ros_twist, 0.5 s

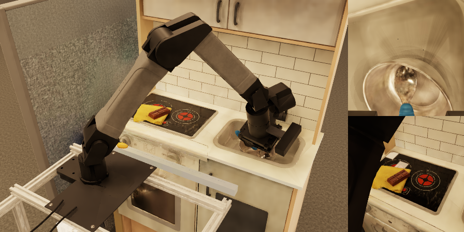R 390 -257 62, 43 -4 -90, -88 20 -43, 20. Camera -469 -504 668, 74 44 -51, 51 -86 0

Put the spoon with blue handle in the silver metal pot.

twist: {linear: {x: 0.000, y: 0.000, z: -0.001}, angular: {x: -0.01, y: 0.01, z: -0.01}}
gripper: {position: 0.035}
